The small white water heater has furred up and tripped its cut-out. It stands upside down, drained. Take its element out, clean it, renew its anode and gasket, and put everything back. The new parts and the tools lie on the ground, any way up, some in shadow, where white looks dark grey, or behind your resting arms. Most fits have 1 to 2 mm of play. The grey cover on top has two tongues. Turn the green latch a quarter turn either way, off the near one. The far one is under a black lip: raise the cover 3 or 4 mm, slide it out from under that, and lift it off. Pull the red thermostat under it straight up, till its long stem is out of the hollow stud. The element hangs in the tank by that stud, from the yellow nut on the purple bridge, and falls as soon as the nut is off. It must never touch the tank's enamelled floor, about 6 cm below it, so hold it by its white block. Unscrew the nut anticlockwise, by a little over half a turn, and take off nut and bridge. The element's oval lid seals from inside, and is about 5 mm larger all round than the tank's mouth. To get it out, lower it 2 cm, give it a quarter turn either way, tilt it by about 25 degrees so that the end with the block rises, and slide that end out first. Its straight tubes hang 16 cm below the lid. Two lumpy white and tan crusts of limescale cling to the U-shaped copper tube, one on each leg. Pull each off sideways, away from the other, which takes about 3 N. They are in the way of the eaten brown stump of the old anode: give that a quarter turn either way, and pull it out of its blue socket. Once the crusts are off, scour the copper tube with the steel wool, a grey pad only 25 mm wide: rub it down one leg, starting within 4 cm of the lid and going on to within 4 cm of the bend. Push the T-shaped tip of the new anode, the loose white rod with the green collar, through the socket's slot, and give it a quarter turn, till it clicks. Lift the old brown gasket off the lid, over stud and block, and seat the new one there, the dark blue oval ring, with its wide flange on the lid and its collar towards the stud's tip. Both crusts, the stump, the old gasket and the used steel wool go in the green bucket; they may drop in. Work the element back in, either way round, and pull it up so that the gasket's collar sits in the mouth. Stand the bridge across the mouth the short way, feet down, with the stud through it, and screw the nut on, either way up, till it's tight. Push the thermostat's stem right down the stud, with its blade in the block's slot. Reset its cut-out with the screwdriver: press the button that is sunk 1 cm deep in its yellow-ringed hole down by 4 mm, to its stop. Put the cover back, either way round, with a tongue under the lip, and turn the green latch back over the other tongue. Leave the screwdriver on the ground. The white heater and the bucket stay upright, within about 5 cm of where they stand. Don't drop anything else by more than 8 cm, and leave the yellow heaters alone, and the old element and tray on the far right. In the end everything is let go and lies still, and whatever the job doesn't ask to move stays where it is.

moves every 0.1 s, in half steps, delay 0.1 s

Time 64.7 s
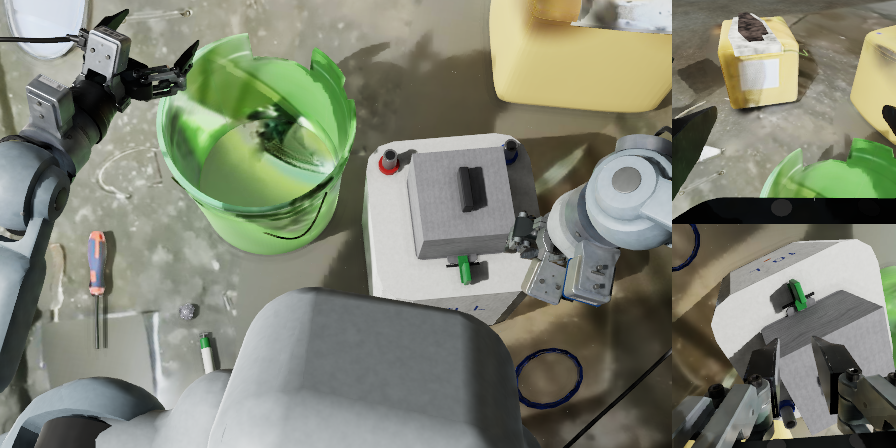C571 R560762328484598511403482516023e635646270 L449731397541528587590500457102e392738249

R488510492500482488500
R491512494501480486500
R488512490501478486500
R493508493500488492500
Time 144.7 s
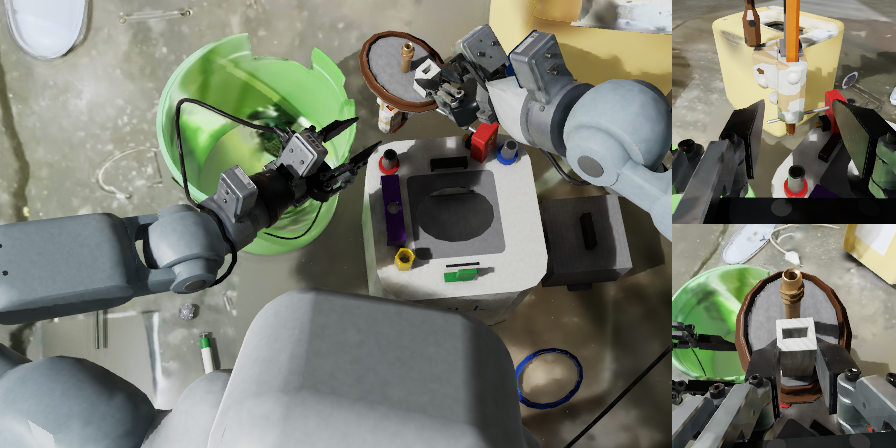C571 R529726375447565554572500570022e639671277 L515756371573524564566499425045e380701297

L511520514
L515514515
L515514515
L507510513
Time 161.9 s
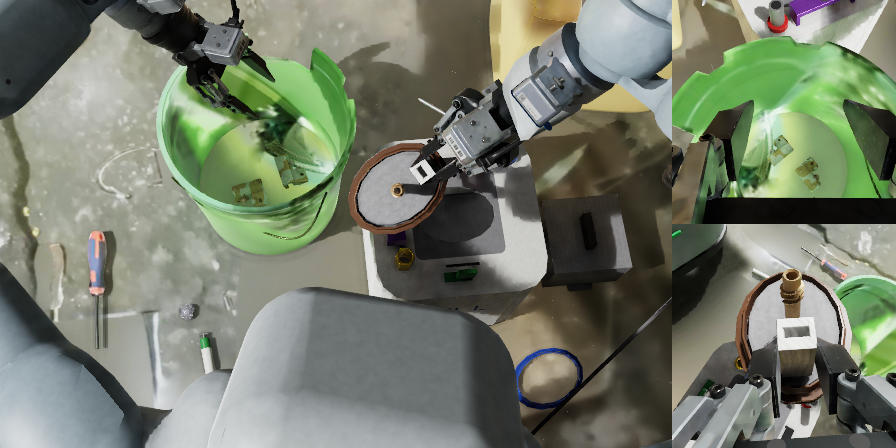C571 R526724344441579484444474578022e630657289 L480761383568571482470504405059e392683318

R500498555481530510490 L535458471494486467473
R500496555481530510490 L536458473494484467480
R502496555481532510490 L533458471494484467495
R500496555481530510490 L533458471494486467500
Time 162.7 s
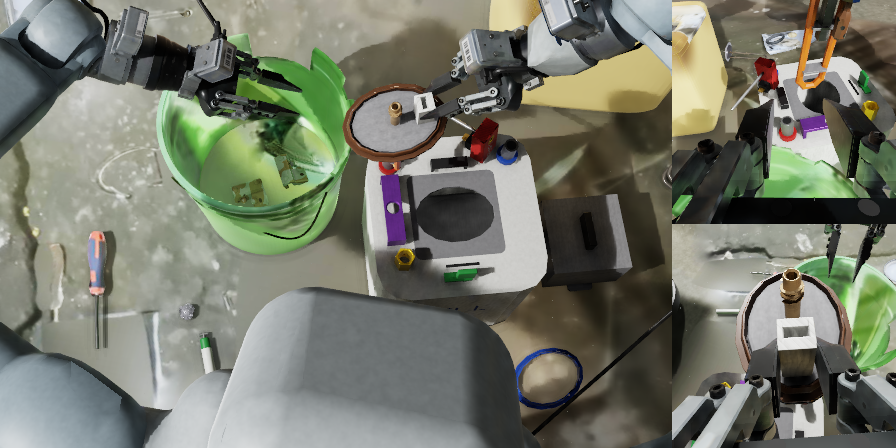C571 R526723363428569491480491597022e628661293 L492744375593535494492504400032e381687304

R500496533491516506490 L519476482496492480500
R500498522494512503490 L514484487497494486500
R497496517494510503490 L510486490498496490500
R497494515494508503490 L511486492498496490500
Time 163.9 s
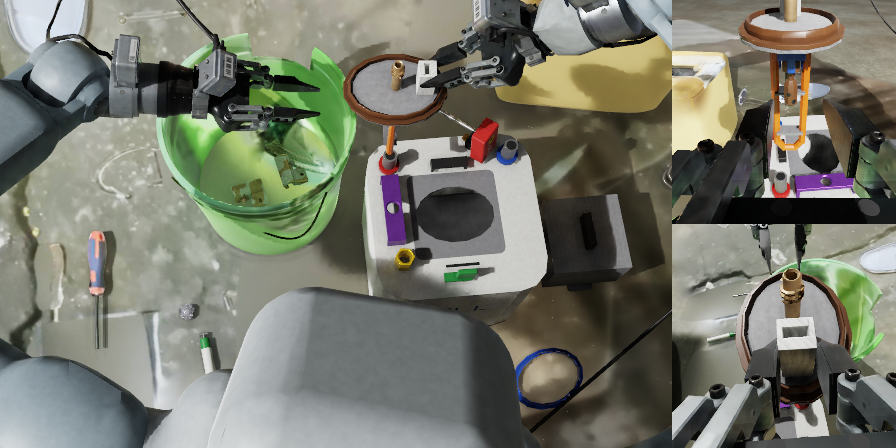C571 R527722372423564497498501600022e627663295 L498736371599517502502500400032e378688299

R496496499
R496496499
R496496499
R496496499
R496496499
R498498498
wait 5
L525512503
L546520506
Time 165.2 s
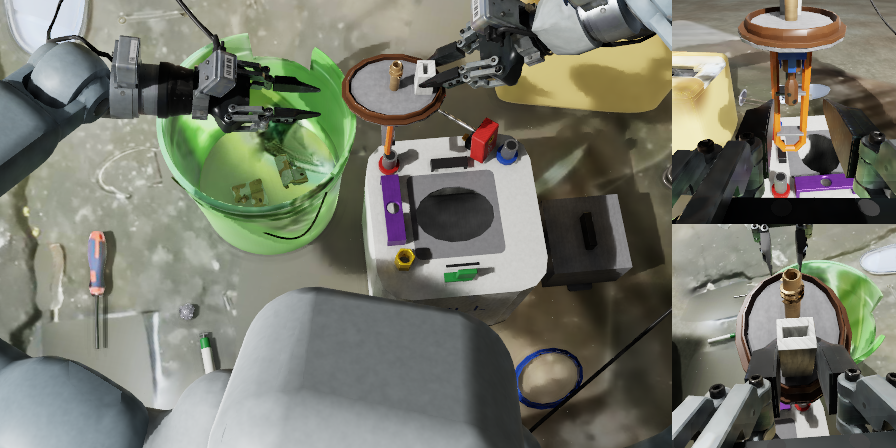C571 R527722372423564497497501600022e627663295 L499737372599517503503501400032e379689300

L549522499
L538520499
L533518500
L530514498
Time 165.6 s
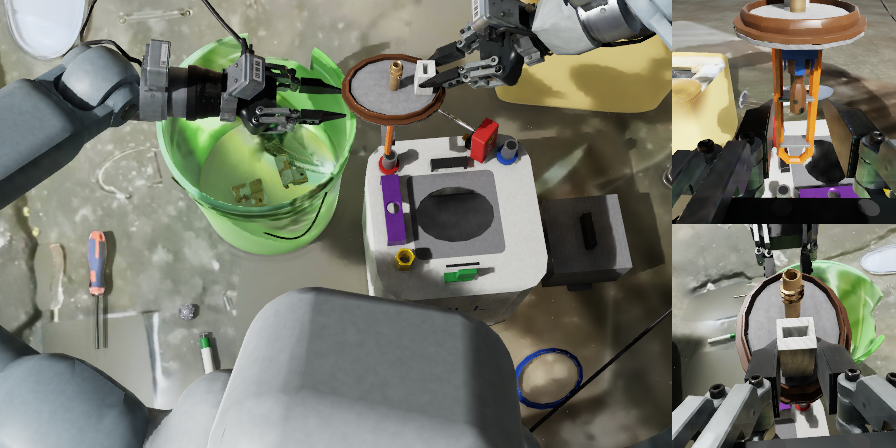C571 R527722372423564497497501600022e627663295 L508740372599516502502501400032e382691304

L522512500
L518510499
L516510499
L516508499
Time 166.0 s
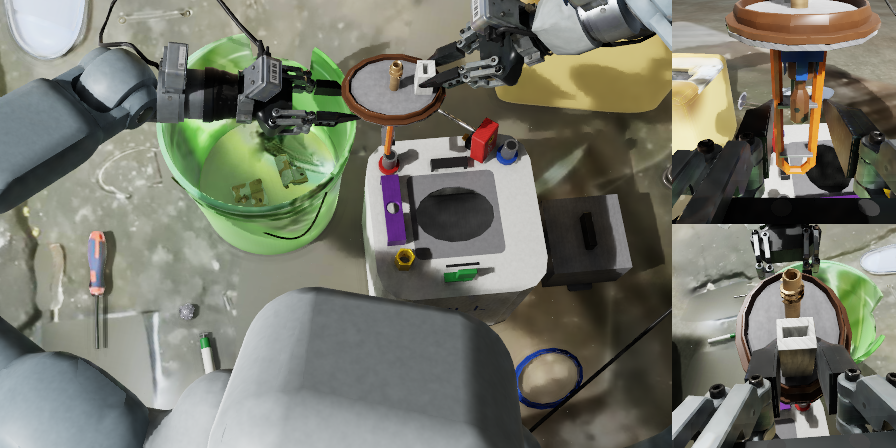C571 R527722372423564497497501600022e627663295 L512741372599516502502501400032e384692306

L516508499
L516508497
L514508497
L507506497498502500468e504512501
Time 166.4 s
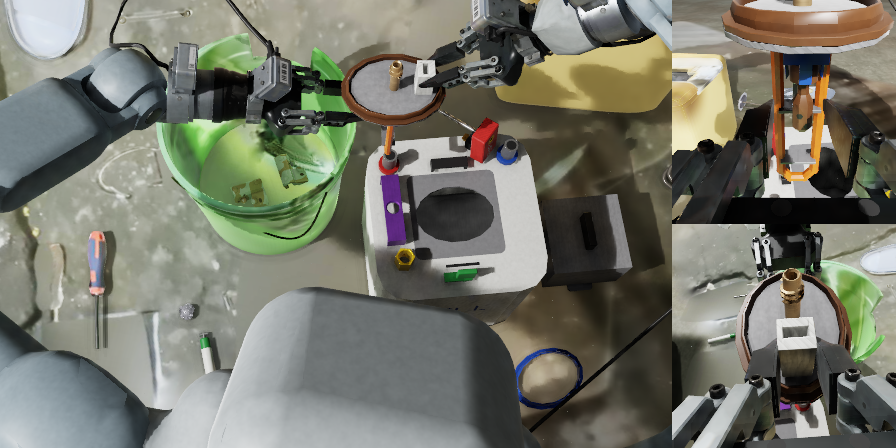C571 R527722372423564497497501600022e627663295 L514741372599516503502501400032e385693308

L504506497498502500468e502512500
L500502500500500500479
L500502502500500500489
L500502500500500500489
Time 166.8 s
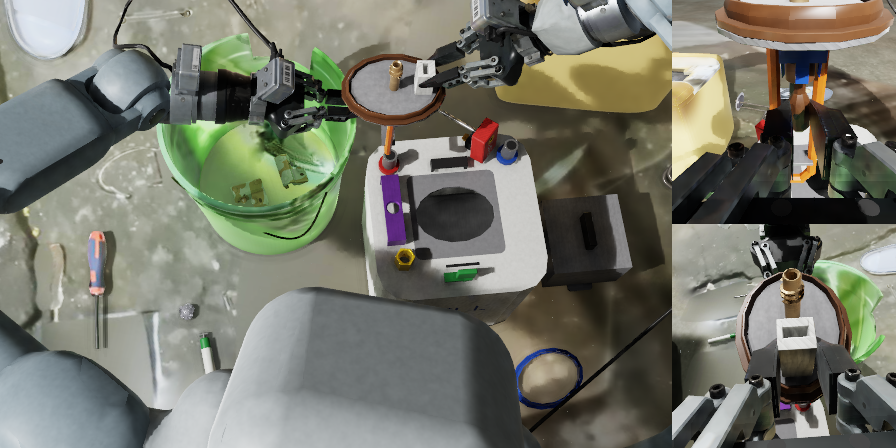C571 R527722372423564497497501600022e628663294 L515742372599516502502500400012e384694307

L500502500500500500489
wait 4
R499500496500512500490 L500502502500486500490
R500500490500524500490 L500502502500470500490
R498498476500526500490 L500502492498468500490
R497500474500524498490 L500504490498468500490
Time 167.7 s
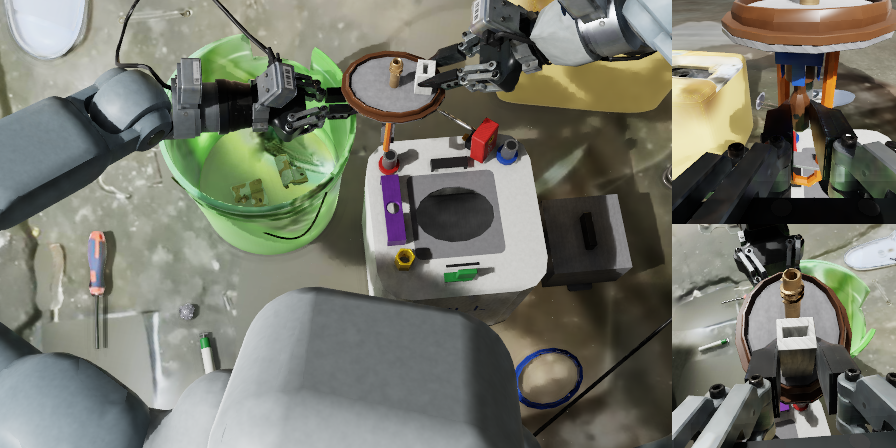C571 R527722372423564508512501599022e632664289 L515741374597516519519501402012e381693303

R496498476500524498490 L500502492498466500490
R496498476500526500490 L499504492498466500490
R494500477500526500490 L499504492498468500490
R494500477500526500490 L499506492498468500490
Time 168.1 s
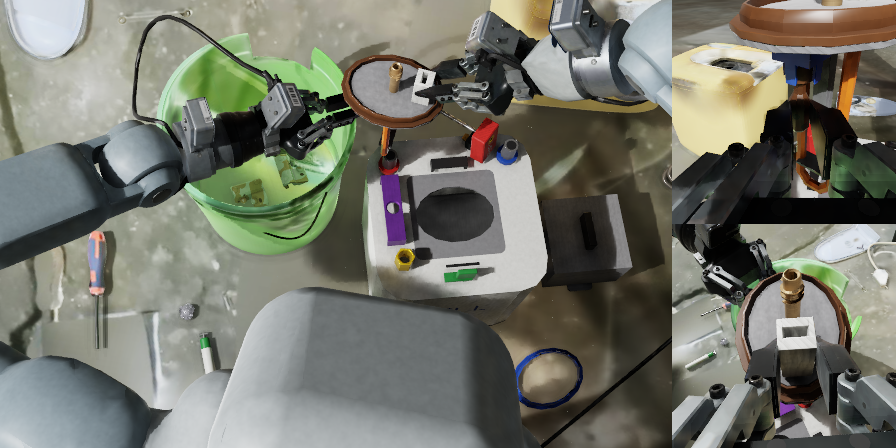C571 R526722369427564523531501595022e637665280 L515741374589515542542501409012e378692297

R494500477500526500490 L497504493498466500490
R494500477500526500490 L499506492496466501490
R492502479500526498490 L497508494496466501490
R492502481500526498490e506486480 L497508496498466500490e514538508
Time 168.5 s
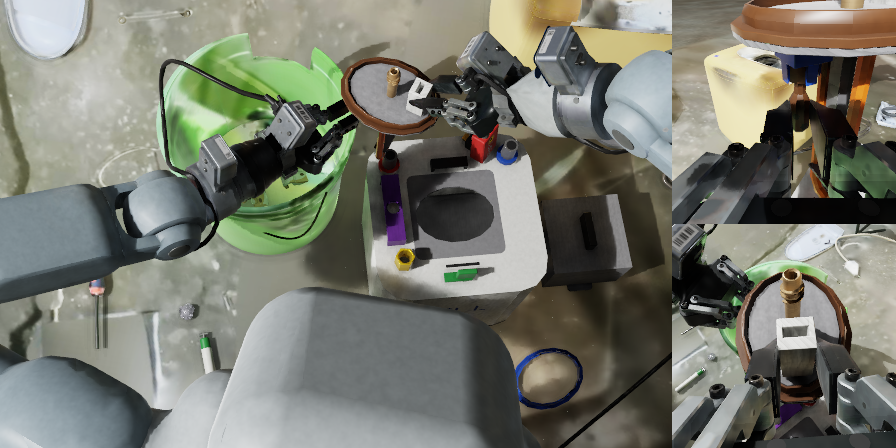C571 R525721366432564536548501588022e640666274 L514741374578515561561500421012e378694296

R492502481500526500490e503480485 L497508496498466500490e519546513
R492502481502526498490 L497506496498464500490
R495502487500514498490 L499512496498480500490
R499504492 L501518496
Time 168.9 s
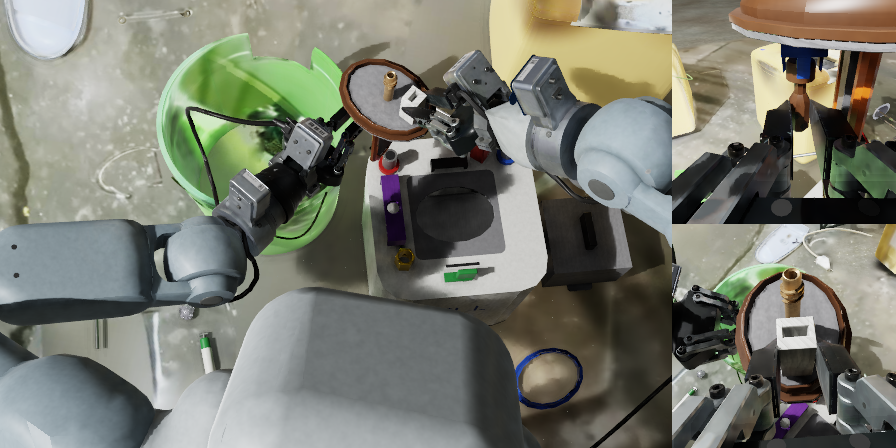C571 R524722363440564548563501577022e640663272 L514742374561516578579500438012e382702300

Re495474497 L498524502
Re495468497 L496530503
L498522500
L498520500
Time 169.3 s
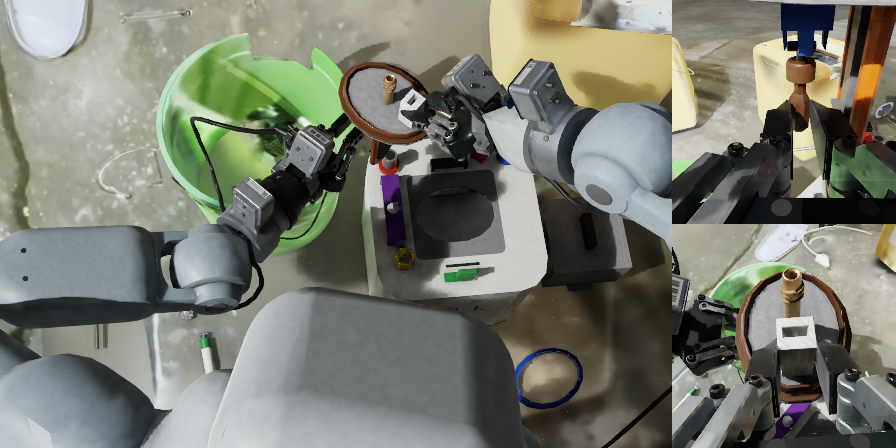C571 R524722363440564548563501577022e640660272 L513747374561516578579500438012e383704300

L500516500
Re494472499 L500518500
Re492466500 L502518500
R504500501 L502518500
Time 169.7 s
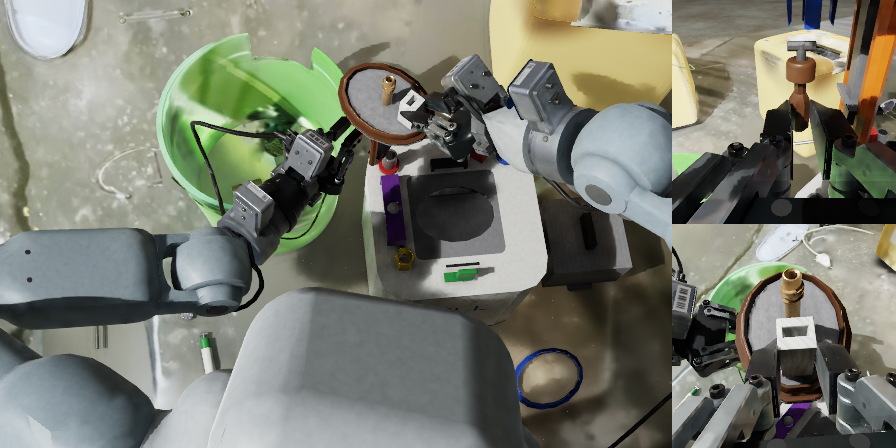C571 R523722363440564548563502578022e639658272 L513749374561516578579500438012e384705300

L502518498
L502510498
Re496484499 L502504498
Re496484499
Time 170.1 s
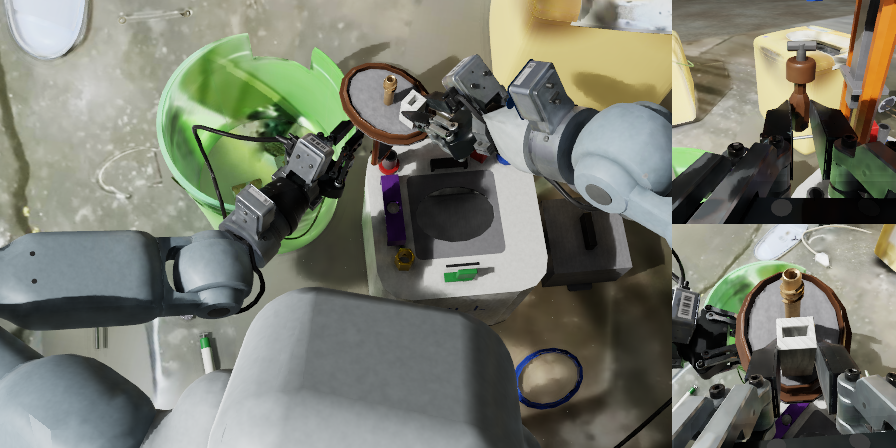C571 R524722363440564548563502577022e639656271 L513751374561516578579500438012e384706301

hold
hold
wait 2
L483494477
L465490454
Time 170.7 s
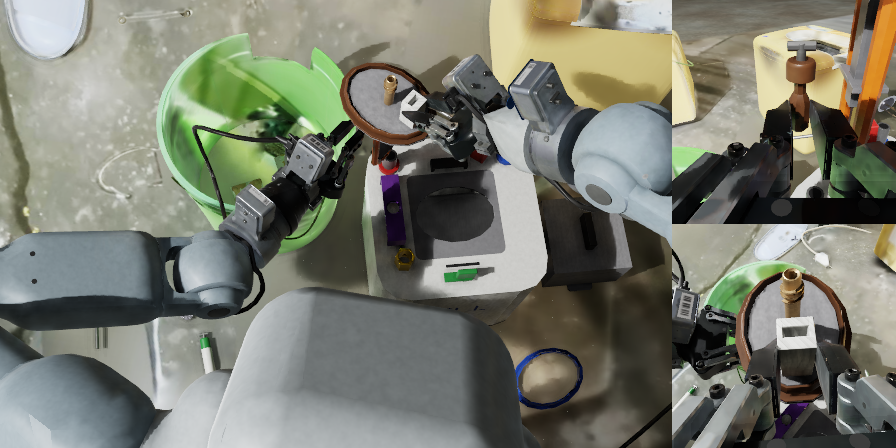C571 R524722363440564548563501577022e638654271 L513751373561516578579500438013e383705299

L473496462
L463506476496498501490
L444512482496496501490
L442516483496494503490
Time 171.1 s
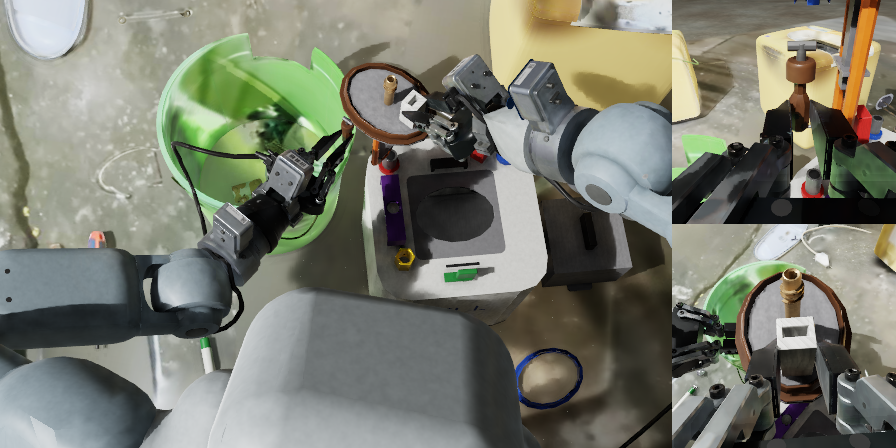C571 R524722363440564548563501577022e638654271 L504751367560517578580500439013e379701294

L452524503494494503490
L452532527494494503490
L447536541495492505490
L448532547495490505490
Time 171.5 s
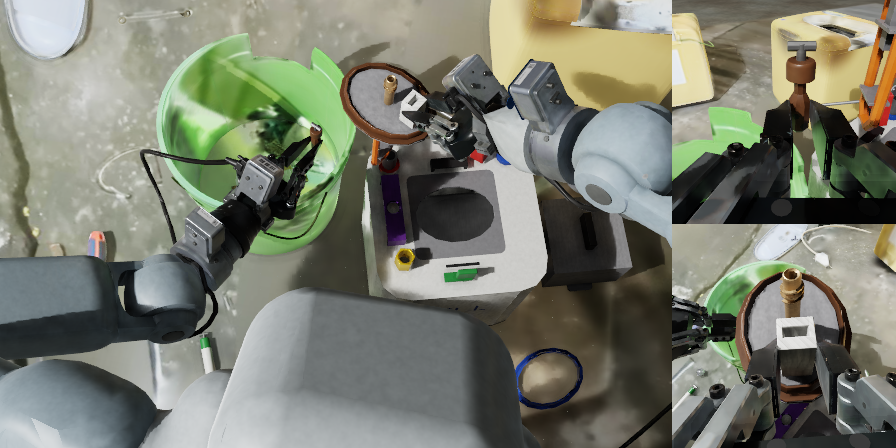C571 R524722363440564548563501577022e638654271 L494758370556522580582499443013e376697289

L450530548497492505490
L450530548497492505490e496502491
L452528548497492505490e498506490
L461526540496492503490
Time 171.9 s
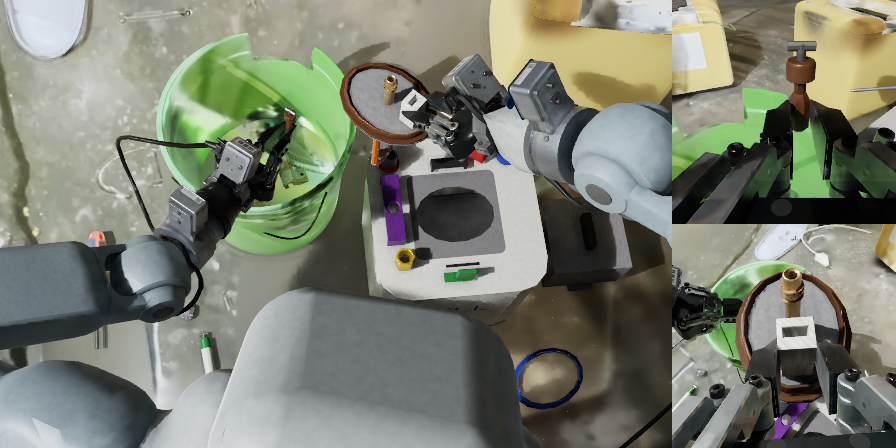C571 R524722363440564548563501577022e638654271 L486763378552526582585499447013e375696288

L467524533496494503490
L476518525496496503490
L483512519
L487506517500496502490
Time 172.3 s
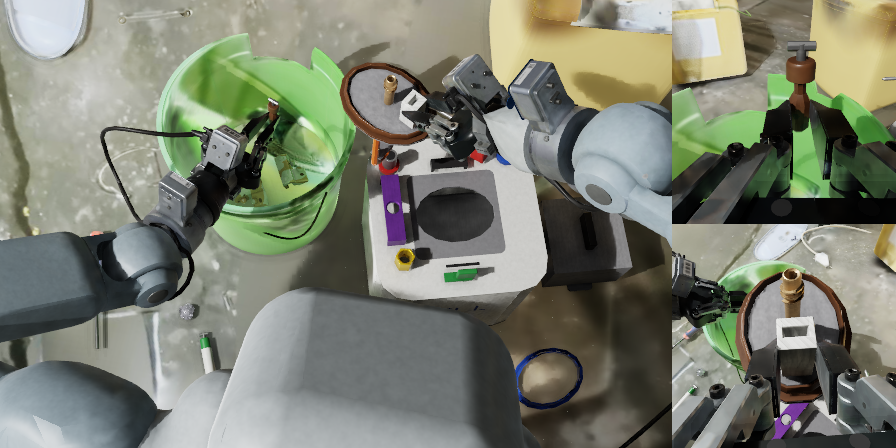C571 R524722363440564548563501577022e638654271 L481768383549528582586499449013e375697288

L487506517
L488504514
L488504514498498500490
L488504514
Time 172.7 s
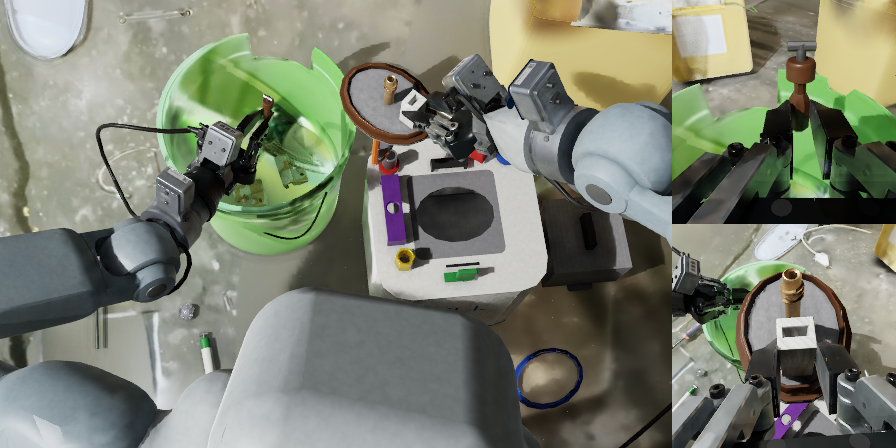C571 R524722363440564548563501577022e638654271 L479770385547530583587500451013e375697288

L488502514
L490502512
L493498507500498500538
L497496505500498500538
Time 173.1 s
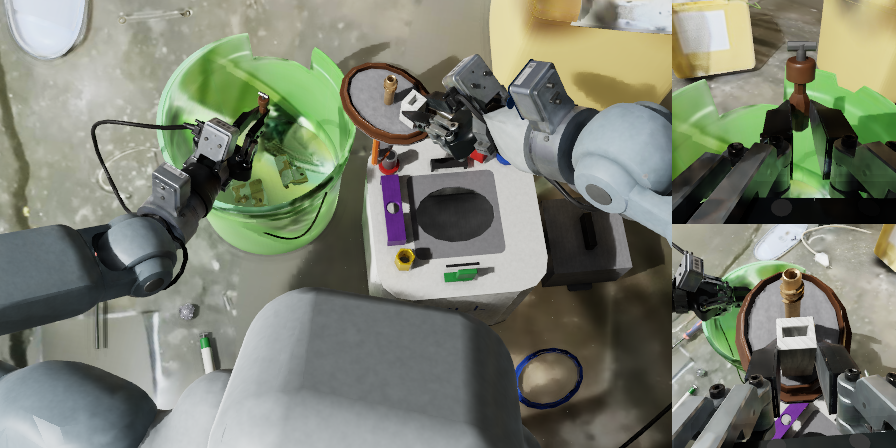C571 R524722363440564548563501577022e638654271 L477771387547530583587500451017e375697288

L499494504500498500532
L501496504500500500513
L501494504
L501496504
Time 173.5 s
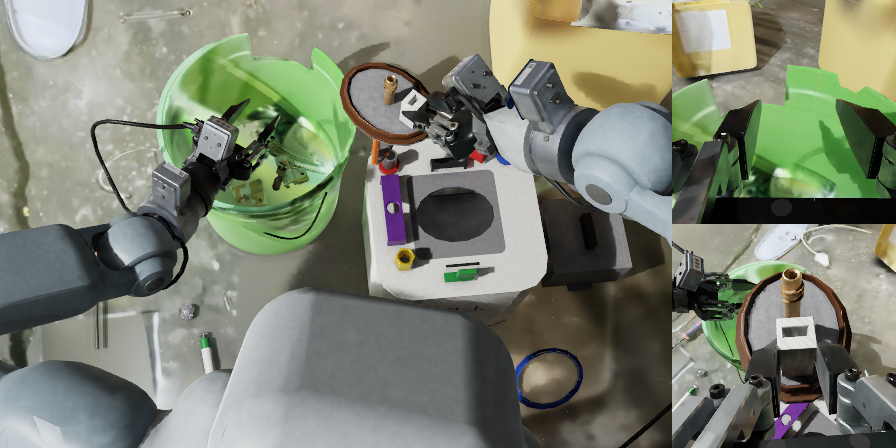C571 R524722363440564548563501577022e638654271 L477771387547530583587500451050e375697288

L499496504
L498496502
L498496502
L498498502
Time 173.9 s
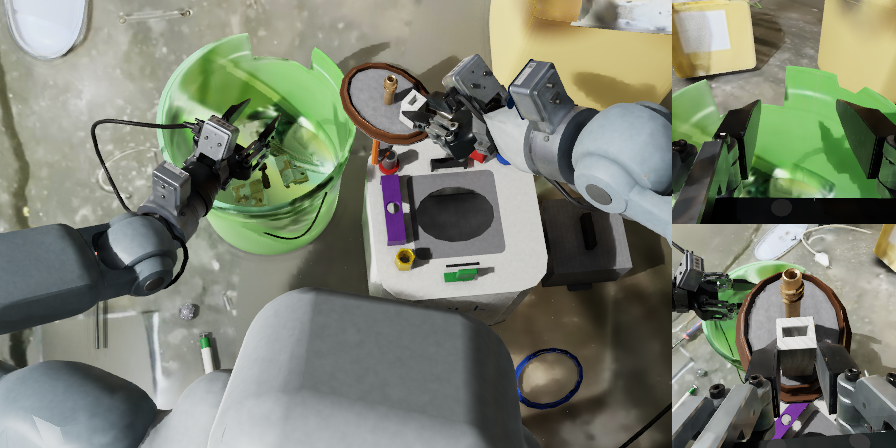C571 R524722363440564548563501577022e638654271 L477771387547530583587500451050e375697288

L498498502
L498496502
L498496502
L498498502
L498498502
L498496502
L498496502
L498498502
L498498502
L498496502
L498496502
L480498479494498501500
L463500454489496504500
L470502459489496504500
